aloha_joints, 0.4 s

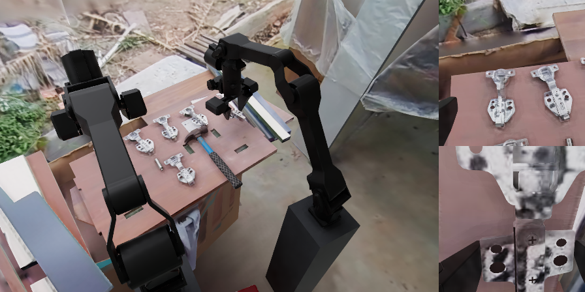R joints 11 125 112 -80 3 -5, 409 -161 91, -3 -5 -100, 27 -96 4, 53. L joints 0 71 74 -45 0 0, 355 231 271, 74 0 -67, 0 -100 1, 86. Camera -237 217 725, 61 -31 -73, -45 -89 0
[0.008, 1.243, 1.295, -0.784, 0.008, -0.005, 1.00, 0.189, 2.181, 1.963, -1.390, 0.050, -0.084, 0.62]

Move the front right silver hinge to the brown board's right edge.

[0.008, 1.243, 1.295, -0.784, 0.008, -0.005, 1.00, 0.197, 2.181, 1.945, -1.374, 0.051, -0.080, 0.14]
